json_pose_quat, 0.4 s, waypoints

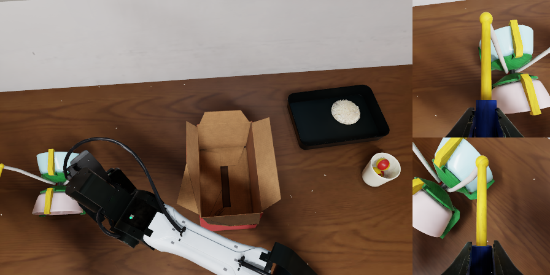R 344 230 197, 59 48 -65, 66 -75 3, 14. L 298 445 229, 78 -15 -61, -19 -98 1, 14. Camera 69 3 896, 47 -3 -88, -8 -100 -1
{"right": {"position": [0.344, 0.230, 0.197], "rotation": [0.134, -0.849, -0.324, -0.396], "gripper": 0.014}, "left": {"position": [0.298, 0.445, 0.229], "rotation": [0.044, 0.893, -0.083, 0.439], "gripper": 0.014}}

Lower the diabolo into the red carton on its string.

{"right": {"position": [0.339, 0.228, 0.230], "rotation": [0.154, -0.839, -0.315, -0.416], "gripper": 0.000}, "left": {"position": [0.299, 0.445, 0.234], "rotation": [0.046, 0.889, -0.087, 0.447], "gripper": 0.000}}
